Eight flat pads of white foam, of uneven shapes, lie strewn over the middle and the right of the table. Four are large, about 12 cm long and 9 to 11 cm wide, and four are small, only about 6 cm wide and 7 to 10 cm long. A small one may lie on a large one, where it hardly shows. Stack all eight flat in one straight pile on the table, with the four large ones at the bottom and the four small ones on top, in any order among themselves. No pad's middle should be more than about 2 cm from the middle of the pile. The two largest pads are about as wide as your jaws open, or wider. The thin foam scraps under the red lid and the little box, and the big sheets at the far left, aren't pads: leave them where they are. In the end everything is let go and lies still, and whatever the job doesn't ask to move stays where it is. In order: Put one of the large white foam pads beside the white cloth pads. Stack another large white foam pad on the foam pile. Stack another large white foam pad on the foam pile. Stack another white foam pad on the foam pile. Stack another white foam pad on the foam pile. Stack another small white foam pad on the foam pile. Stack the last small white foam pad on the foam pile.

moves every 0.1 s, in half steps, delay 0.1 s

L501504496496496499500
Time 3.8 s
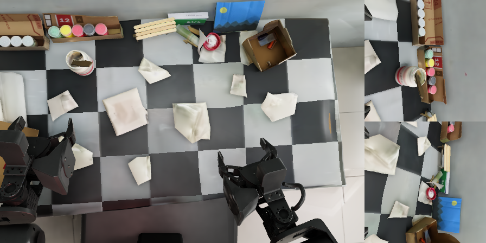C586 R550685239476560576596503528105e589617122 L435686257503560580600502495105e438640130

L499508494494492501500
L500512488488484500500e499506510
L501518482482478499500e506510517
L503520480478478497500
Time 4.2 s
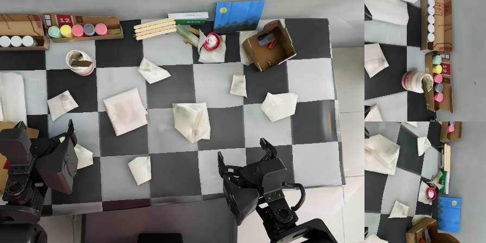C586 R550685239476560576596503528105e589617122 L434690253493568573600503506105e441642132

L503520480479474495500
L501520482479472495500
L499522480479472495500e525516536
L499522480479474493500e495514534
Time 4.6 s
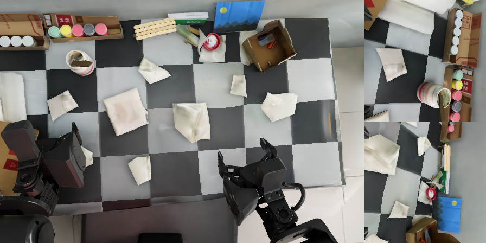C586 R550685239476560576596503528105e589617122 L435695248483579559597501526105e448645138

L493528477477474493500
L491528477477472493500
L495528477479472491500
L495530477479472489500
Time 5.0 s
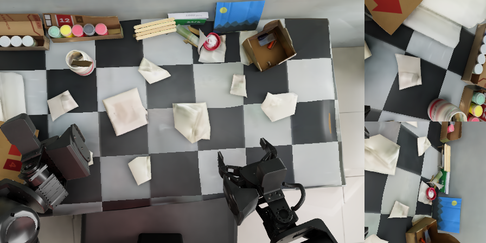C586 R550685239476560576596503528105e589617122 L435700243478589541590502544105e447647144

L496530475480472487500
L498530475480472485500
L498530475480472485500e488504516
L497530477482472483500e488504512
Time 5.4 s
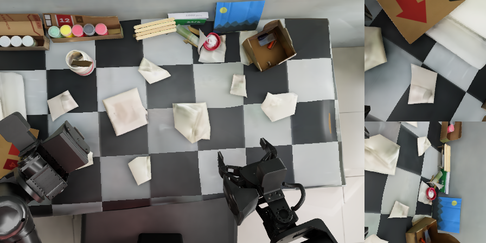C586 R550685239476560576596503528105e589617122 L434706237481595523579501561105e447648148

L498530475482472483500
L498528475482472483500
L499524480486476486500e487500504
L498518486489482490500e478498499
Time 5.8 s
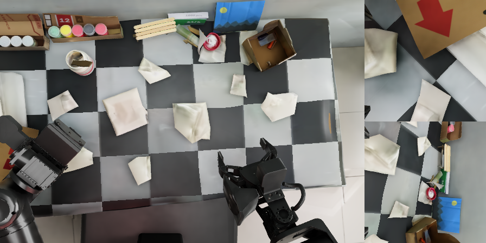C586 R550685239476560576596503528105e589617122 L434711233490599509566500575105e446649150

L500516486491486491500
L502514486493488491500
L500512488495488491500e475496492
L499512490495488491500e465496491
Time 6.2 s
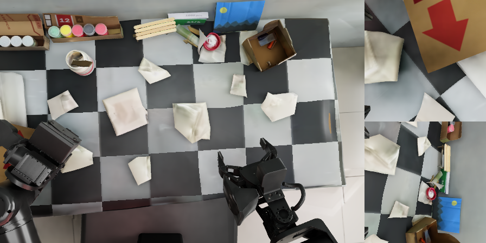C586 R550685239476560576596503528105e589617122 L434714231496600504559499581105e443648149

L499510490495494495500
L503510490495494495500
L501510492495492493500e471494494
L501506496497494495500e469494493
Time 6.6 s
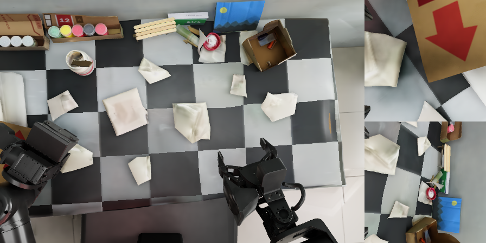C586 R550685239476560576596503528105e589617122 L434715229500600501554499584105e439648148

L499504494
L507502497
hold
hold
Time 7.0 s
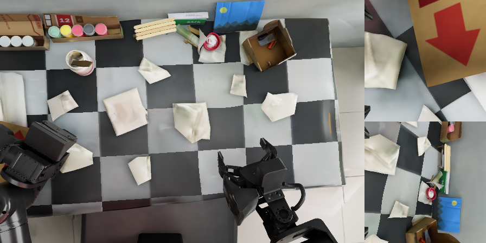C586 R550685239476560576596503528105e589617122 L434716228500600500554500584105e435647148

hold
L498506498500502500500
L498512498500506500500
L499510496500506500500e458492496
L498510498500506500500e448488497
L499514496500508502500
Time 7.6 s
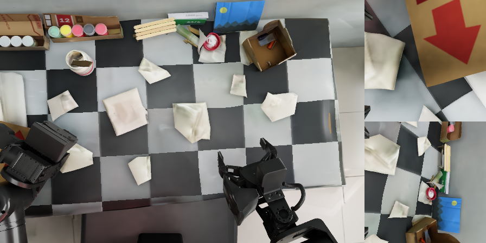C586 R550685239476560576596503528105e589617122 L433718228500600501556499583105e430646148

L503512496498506500500
L500512498e467490503
L500512502e461490502
L500510498
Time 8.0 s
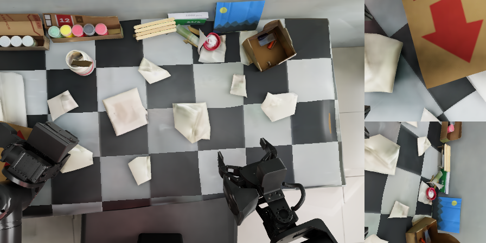C586 R550685239476560576596503528105e589617122 L433720228500600500558500581105e425645148

L504510499
L500512502
L498510502e481494503
L500506502e477492503
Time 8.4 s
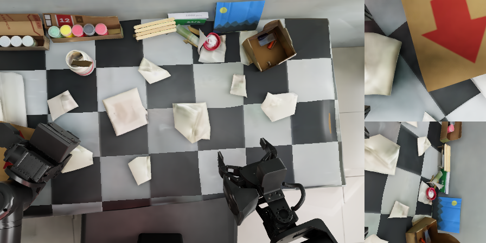C586 R550685239476560576596503528105e589617122 L433722228501600500558500581105e423644148

L500506502
L502508500
L500508502
L500508502
